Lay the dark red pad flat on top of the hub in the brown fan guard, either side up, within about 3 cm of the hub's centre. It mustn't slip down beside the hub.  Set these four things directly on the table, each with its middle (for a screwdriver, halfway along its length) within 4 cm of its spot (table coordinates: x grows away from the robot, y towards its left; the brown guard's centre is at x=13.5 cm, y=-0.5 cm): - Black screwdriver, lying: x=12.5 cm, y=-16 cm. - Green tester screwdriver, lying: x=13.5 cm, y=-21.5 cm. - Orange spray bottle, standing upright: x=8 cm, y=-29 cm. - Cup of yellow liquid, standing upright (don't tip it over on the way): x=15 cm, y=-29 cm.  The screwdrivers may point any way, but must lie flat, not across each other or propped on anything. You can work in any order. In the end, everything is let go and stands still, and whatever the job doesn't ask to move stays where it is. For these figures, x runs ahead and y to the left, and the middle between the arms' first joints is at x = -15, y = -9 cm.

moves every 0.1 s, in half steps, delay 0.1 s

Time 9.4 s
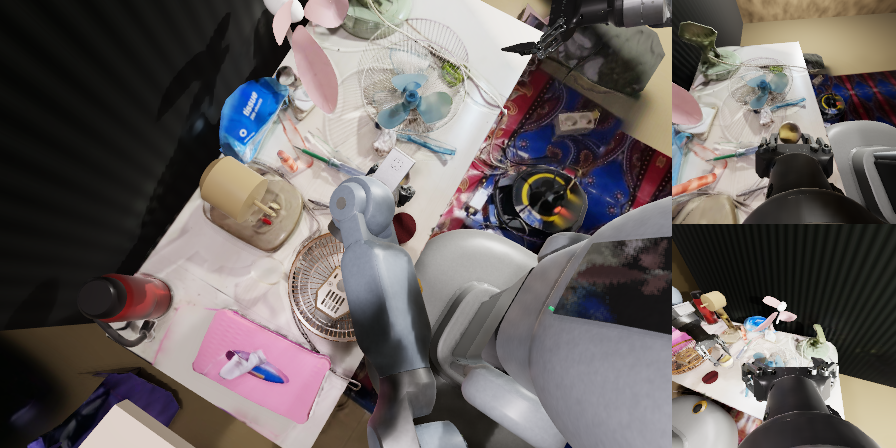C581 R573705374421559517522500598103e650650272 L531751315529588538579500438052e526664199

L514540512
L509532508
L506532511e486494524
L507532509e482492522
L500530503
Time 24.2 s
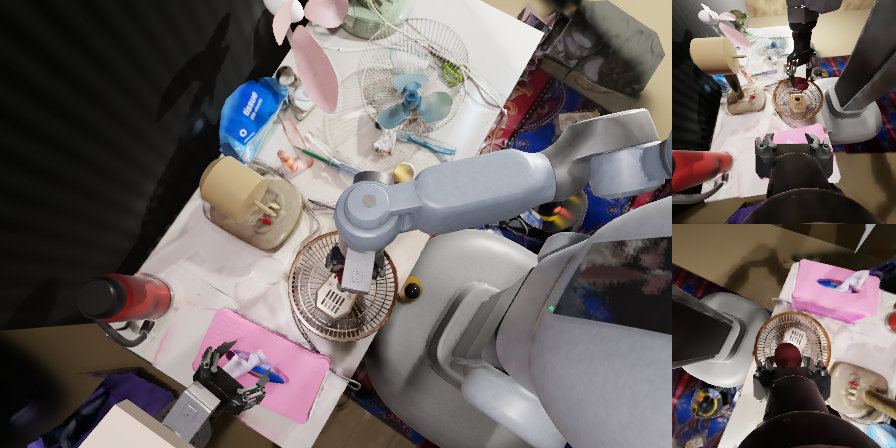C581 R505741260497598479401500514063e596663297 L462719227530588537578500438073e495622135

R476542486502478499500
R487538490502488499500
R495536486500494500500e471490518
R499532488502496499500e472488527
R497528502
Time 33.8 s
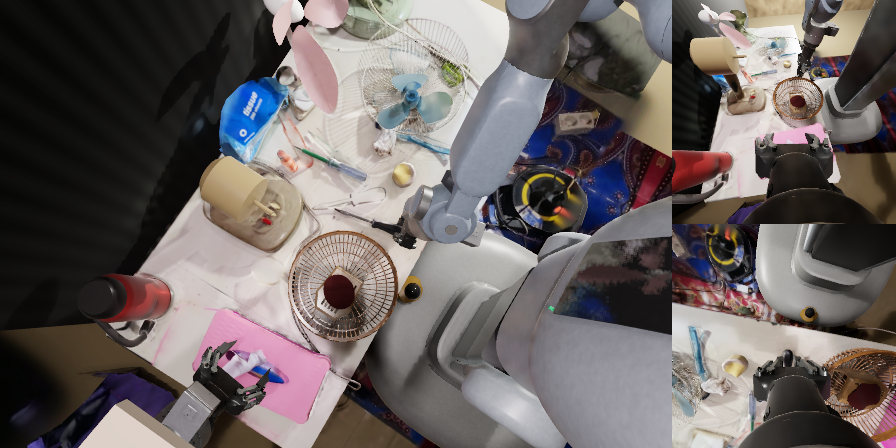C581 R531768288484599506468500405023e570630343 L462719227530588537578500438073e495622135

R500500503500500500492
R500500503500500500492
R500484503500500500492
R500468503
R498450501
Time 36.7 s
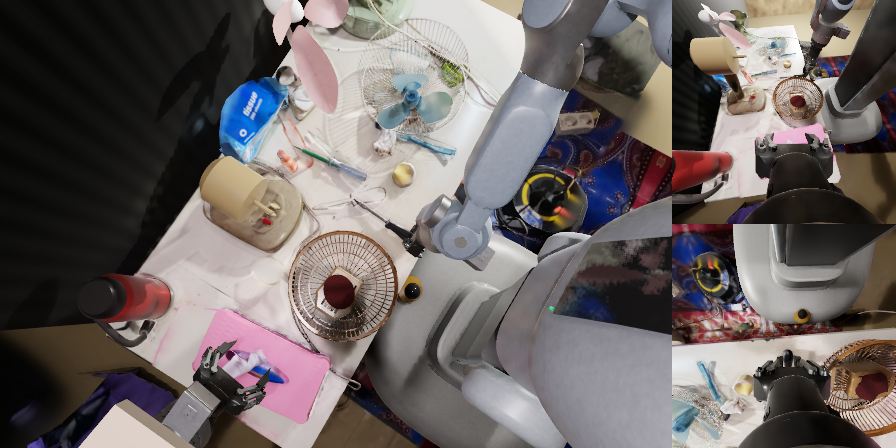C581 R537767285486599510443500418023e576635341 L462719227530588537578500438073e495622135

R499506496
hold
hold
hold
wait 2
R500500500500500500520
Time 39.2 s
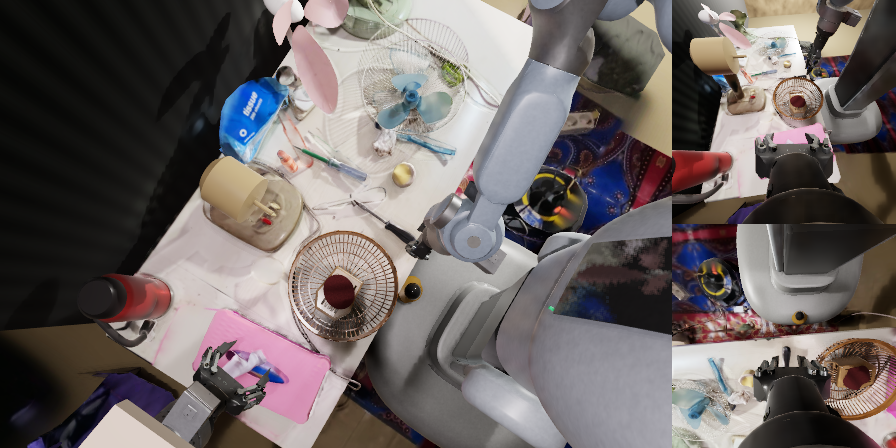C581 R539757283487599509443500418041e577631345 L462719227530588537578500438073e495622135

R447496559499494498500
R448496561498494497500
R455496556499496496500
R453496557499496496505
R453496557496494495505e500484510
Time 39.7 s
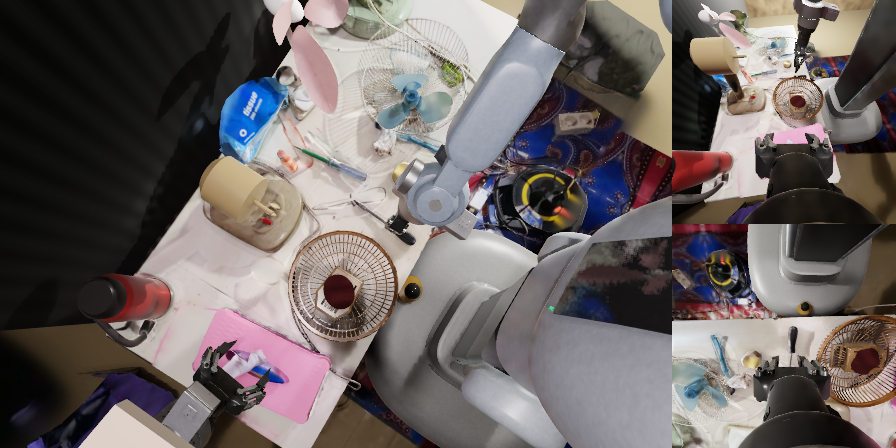C581 R528756295491599506448501415042e574624349 L462719227530588537578500438073e495622135

R451496558498496497500e502488509
R453498557499496496500
R451496558498494494500
R450494557498494497500
R450496557499496498500
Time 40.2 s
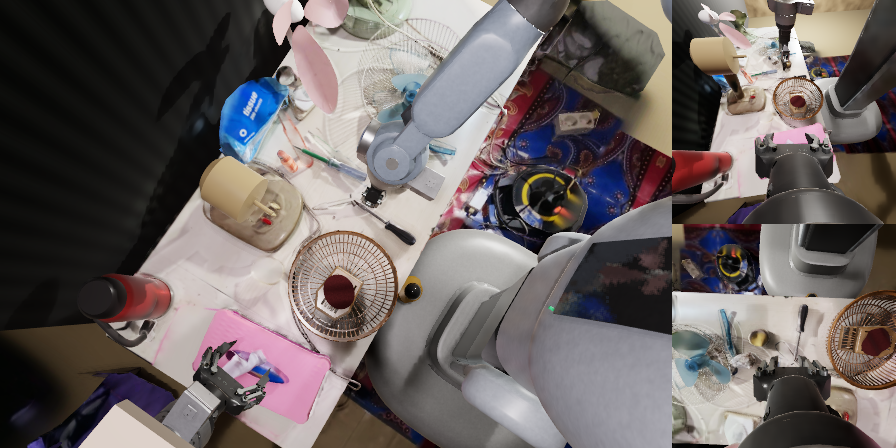C581 R517755308495600503454500411045e572620350 L462719227530588537578500438073e495622135

R455500550499496496500
R457498546499496496500
R469498535e491502495
R478508527499498498500e494508492
R485518517
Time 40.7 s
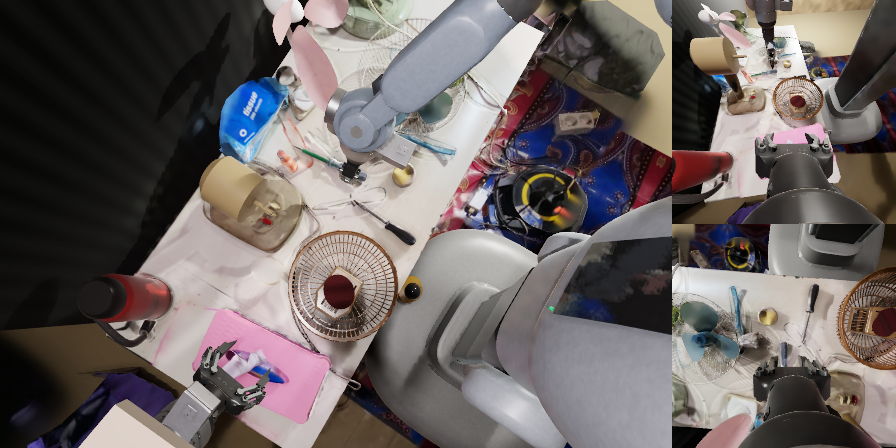C581 R508755319498600501457500410045e567618350 L462719227530588537578500438073e495622135

R488518517
R490514513500498497500
R493512511
R493510511
R497510510
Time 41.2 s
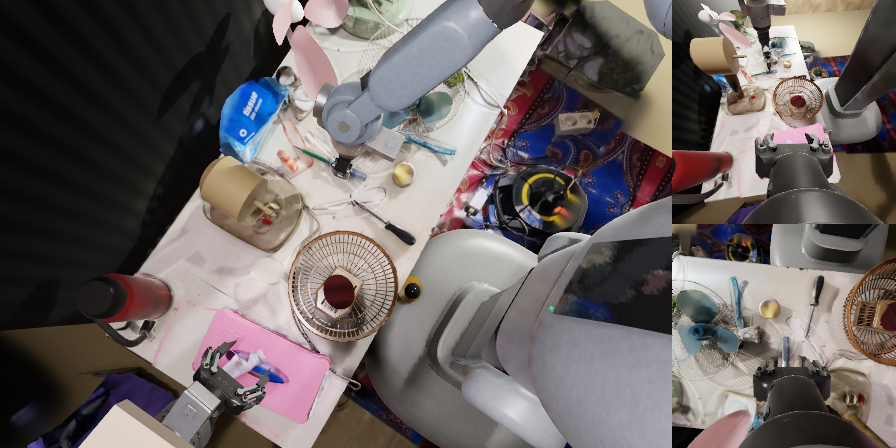C581 R504758322500600501458500409045e564620347 L462719227530588537578500438073e495622135

R495510506e482494494
R494510505e478492492
R493504508500498500500
R498502507
hold
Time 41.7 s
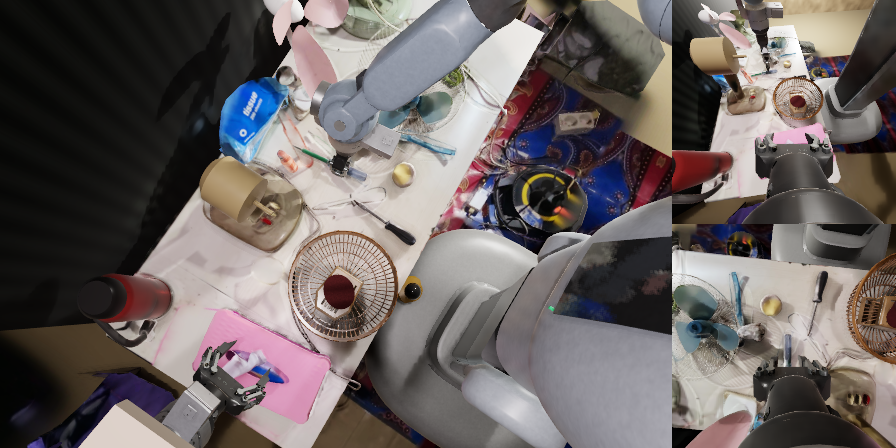C581 R503760324500600500459500409045e561620346 L462719227530588537578500438073e495622135

hold
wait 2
R494528499
R489550499
R497546500
R501522507502502499492
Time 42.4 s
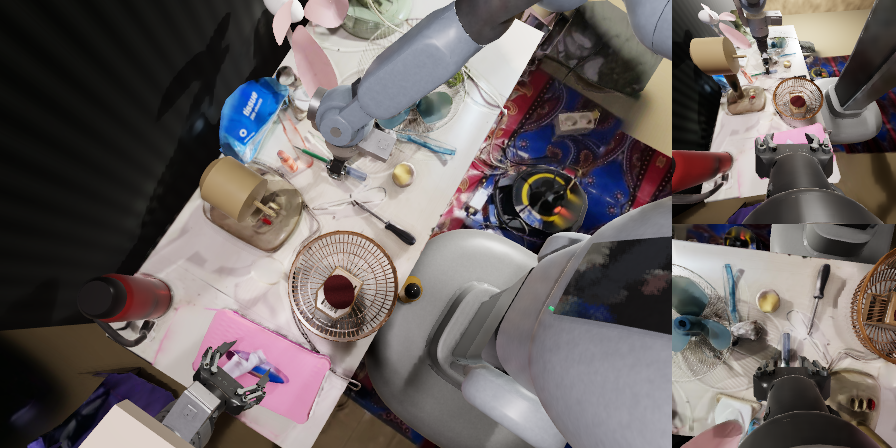C581 R502766323500600500460500409045e559623342 L462719227530588537578500438073e495622135

R501506507502500499492
R501500502500500500484
R502500499500500500484
R502500499500500500484
R500500500500500500484
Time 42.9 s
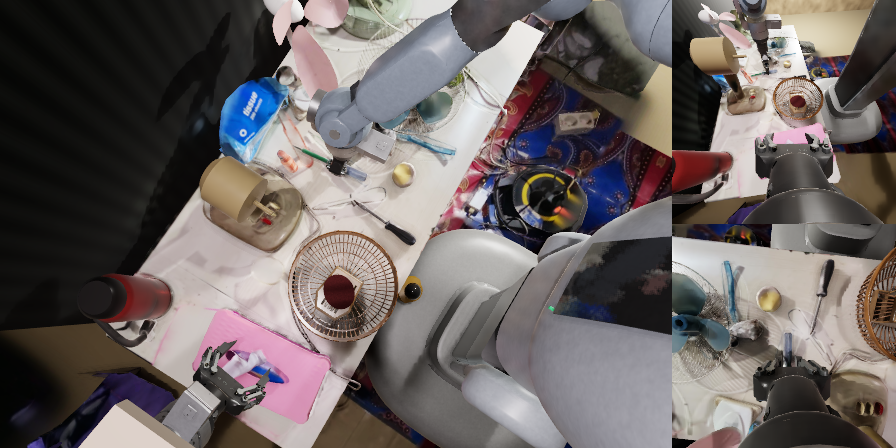C581 R502768324500600500459500409026e559624341 L462719227530588537578500438073e495622135

R500500500500500500485
R500500500500500500487
R500500500500500500492
R500500500500500500492
R500486500500500500492
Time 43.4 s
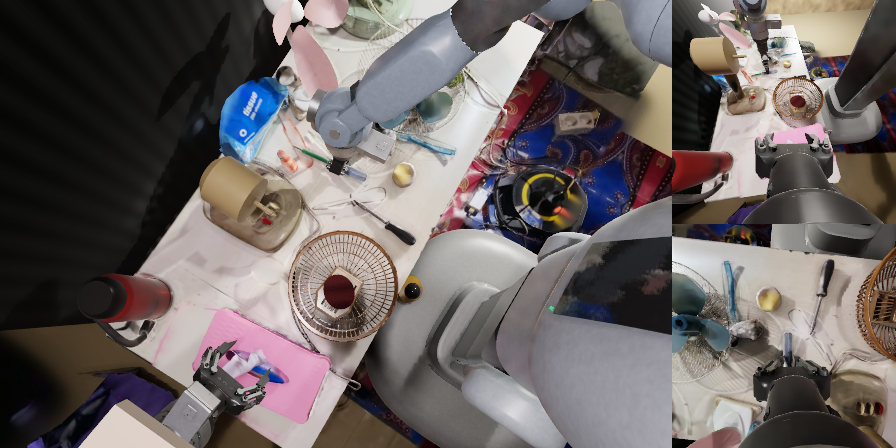C581 R502768324500600500459500409021e559624341 L462719227530588537578500438073e495622135

R500470500
R500452500
R498442497
R496462495
R495486494
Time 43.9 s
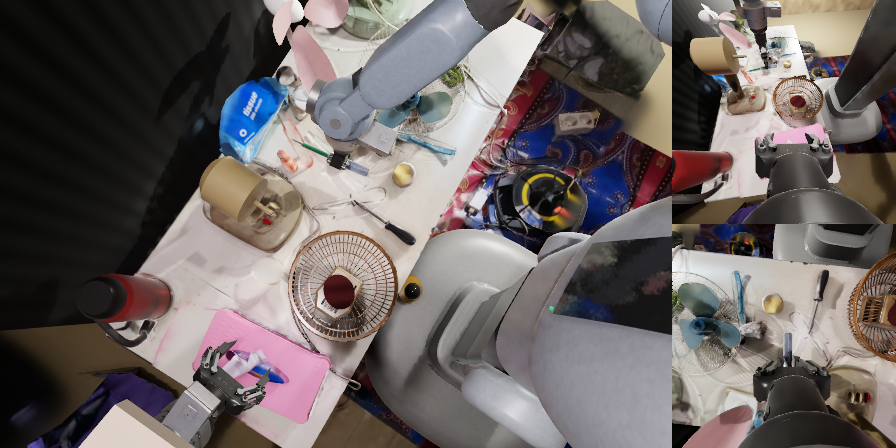C581 R502759325500600501460501409021e561619346 L462719227530588537578500438073e495622135

R502498496
hold
hold
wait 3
R522500486
R543500471
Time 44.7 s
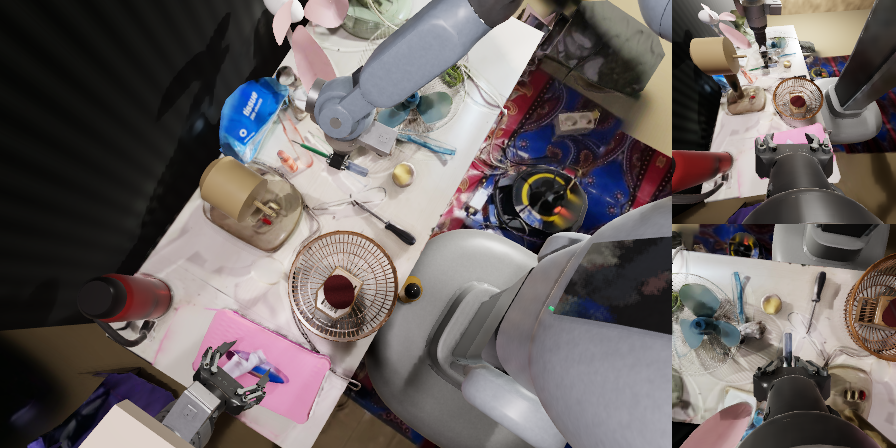C581 R502757324500600501459501409021e562618347 L462719227530588537578500438073e495622135

R561502458
R564502452
R561502455499500498490
R561502455
R564502455
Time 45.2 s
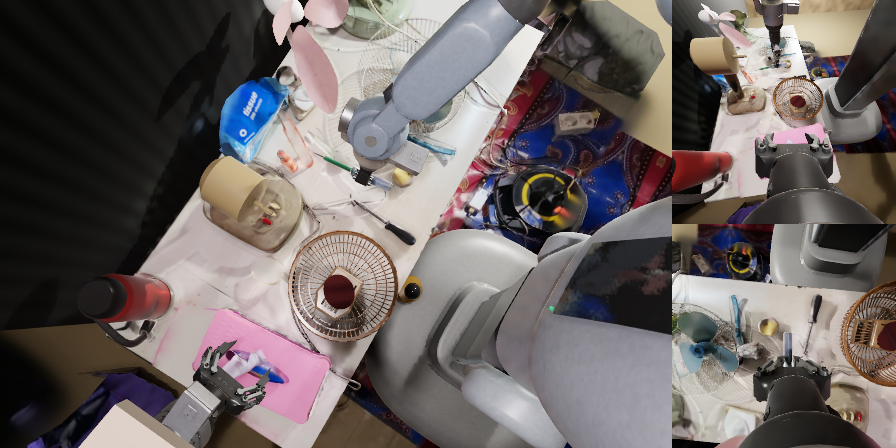C581 R516757315500600501458501409021e569618350 L462719227530588537578500438073e495622135

R562502456
R562504456e539518505
R561506458499500498490e541522501
R555508460
R532504470
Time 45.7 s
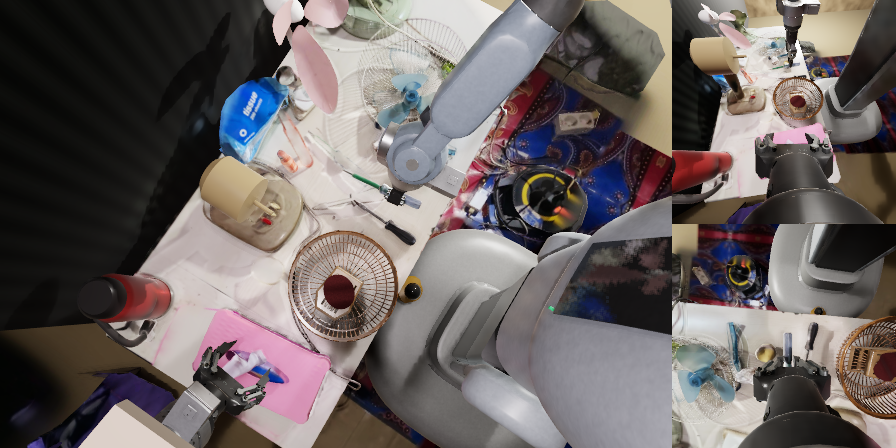C581 R531759306501600501458501409021e577622352 L462719227530588537578500438073e495622135

R521516484
R515526491
R514528492
R511524494
R508520497
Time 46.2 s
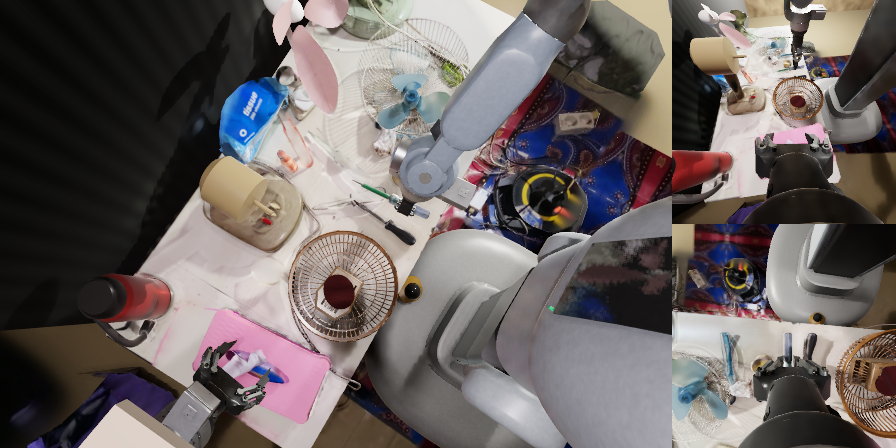C581 R536763302501600500458501409021e578625350 L462719227530588537578500438073e495622135

R506516498
R505512496
R506512495
R505514494
R506514495
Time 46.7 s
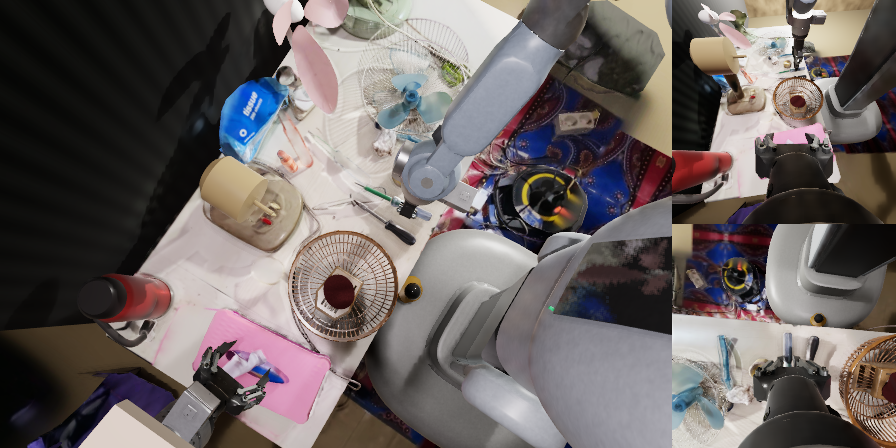C581 R537766301501600501458501409021e578627349 L462719227530588537578500438073e495622135

R503508498
R502504499
Re507506499
hold
hold
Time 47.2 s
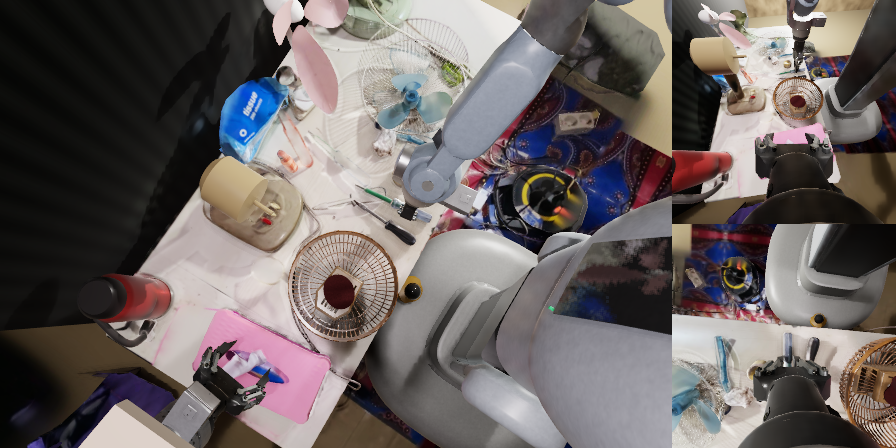C581 R537768300500600500458501409021e579628348 L462719227530588537578500438074e495622135

hold
hold
R501500502500502500520
R501500502500502500520
R500500500500500500515
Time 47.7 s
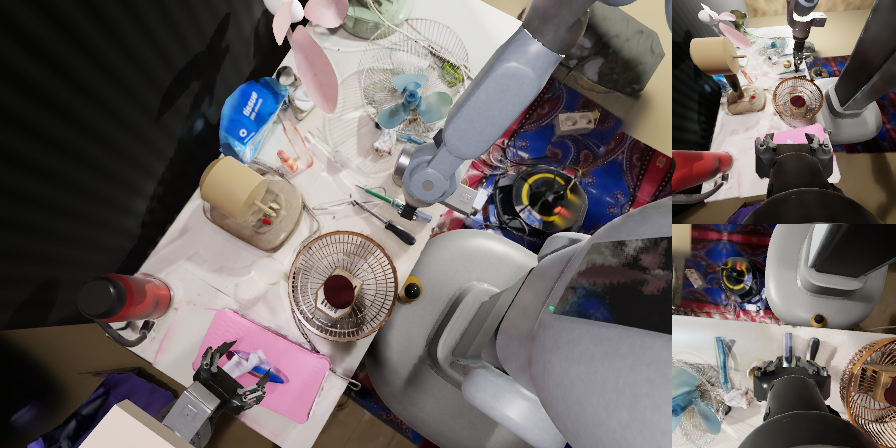C581 R538768301501600500458501409030e579628348 L462719227530588537578500438074e495622135

R499500498500500500505
hold
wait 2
R499482498
R499466498
R496446498
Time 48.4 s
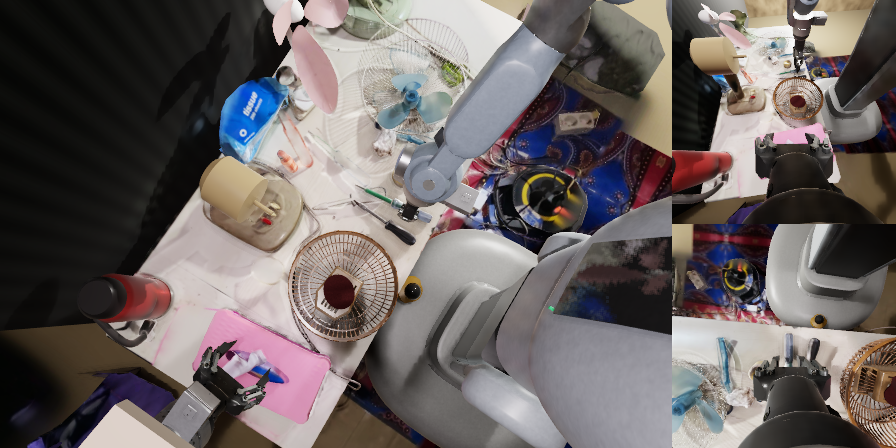C581 R538766301501600501458501409039e580627349 L462719227530588537578500438074e495622135

R498434497
R495456494
R495486494
hold
hold
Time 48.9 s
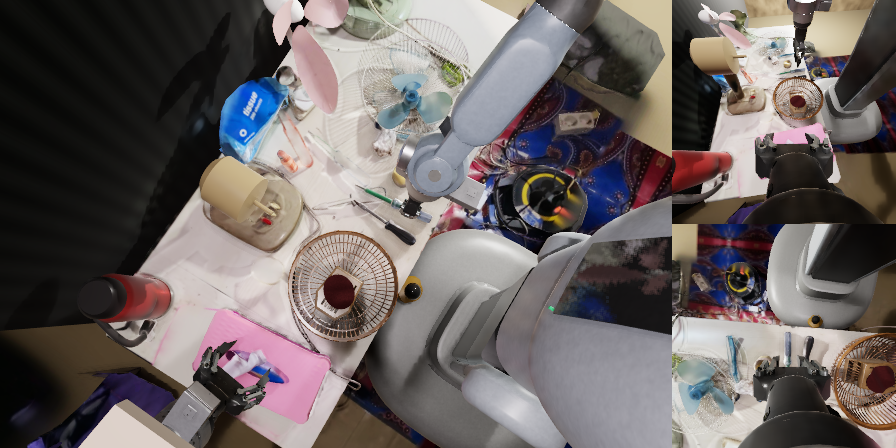C581 R538757301501600501458501409039e582622353 L462719227530588537578500438074e495622135

hold
R486478505500498503508
R473458511501494504508
R452436520502492509518
R439426522503490510515
R432440527504488512516
R433460524501488512509e499484508
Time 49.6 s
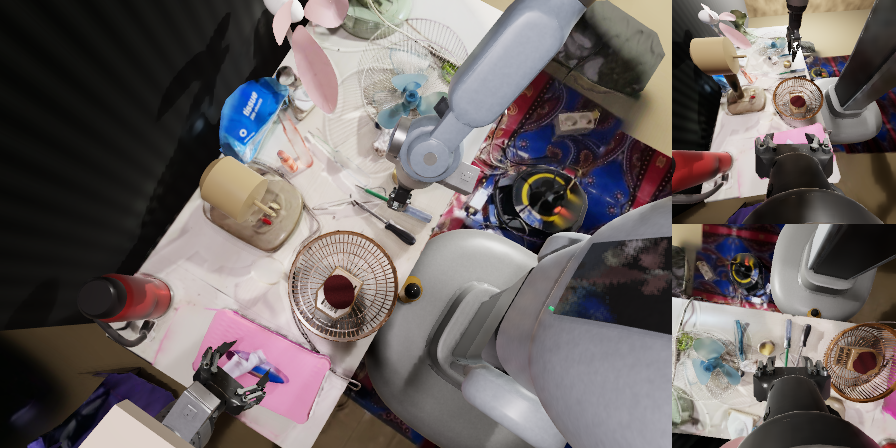C581 R528744305495600502464500407060e581615356 L462719227530588537578500438074e495622135

R440472527503490510505e502490506
R437484529503490510500
R432492527501488512500
R431494531501488512500
R433496532503488510500
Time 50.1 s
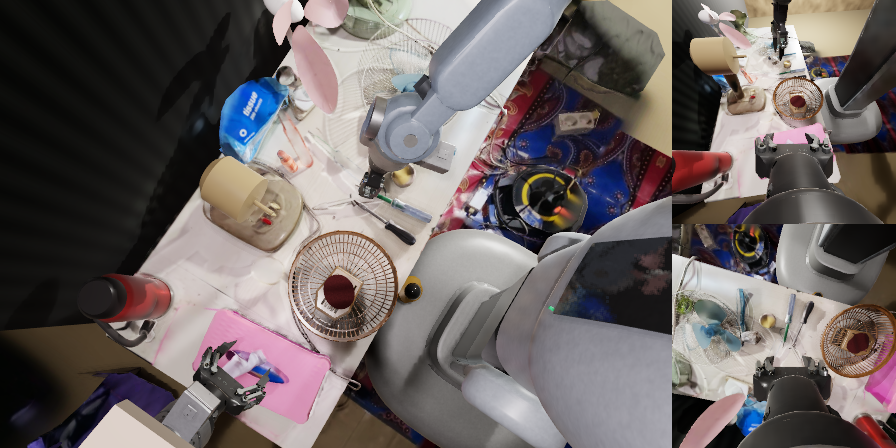C581 R511739312485599502474498403066e579612357 L462719227530588537578500438074e495622135

R432498533504488512500e488502494
R433500532501490512500e489504496
R435500530500490510500
R433500532501488512500
R439498530503490510500
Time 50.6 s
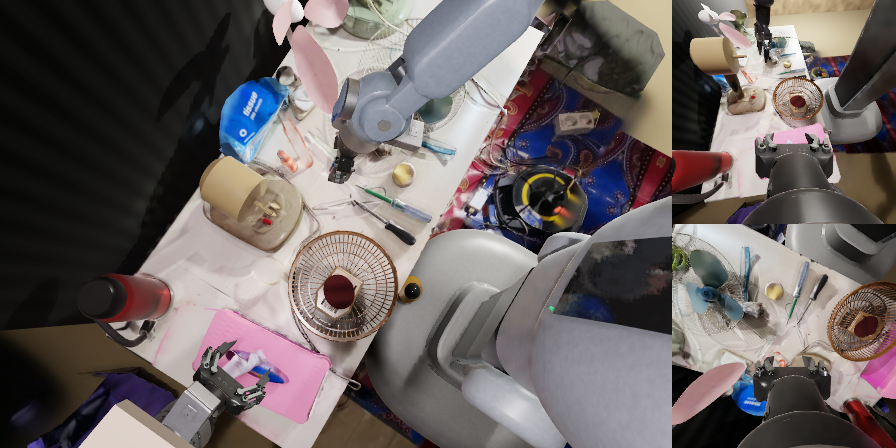C581 R494739319475597501486497401066e575612356 L462719227530588537578500438074e495622135

R466502524502494506500
R469504516501496504500
R471506515501496504500
R470504513501494504500
R477506513
